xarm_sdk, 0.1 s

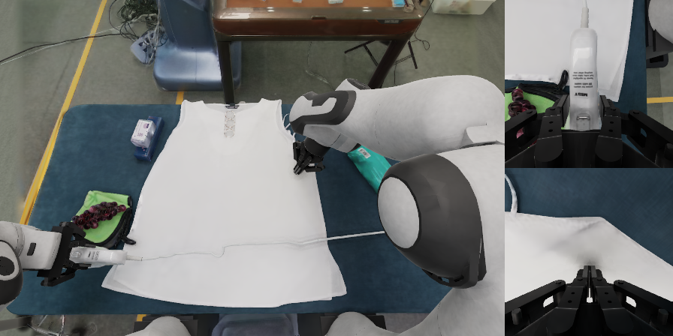R 487 -144 24, -27 34 -90, -80 -61 1, 1. L 219 415 161, 1 -19 -98, -100 8 -3, 35. Camera 151 3 837, 39 0 -92, -2 -100 -1
right.set_servo_cartesian([486.8, -144.4, 24.1, 179.1, 25.7, -53.1])
right.set_gripper_position(14)
left.set_servo_cartesian([219.4, 415.0, 160.6, -178.4, -10.7, -94.7])
left.set_gripper_position(353)

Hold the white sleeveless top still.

right.set_servo_cartesian([486.6, -144.4, 17.2, 179.7, 25.0, -52.6])
right.set_gripper_position(0)
left.set_servo_cartesian([197.4, 469.5, 169.7, -180.1, -10.0, -94.7])
left.set_gripper_position(2)
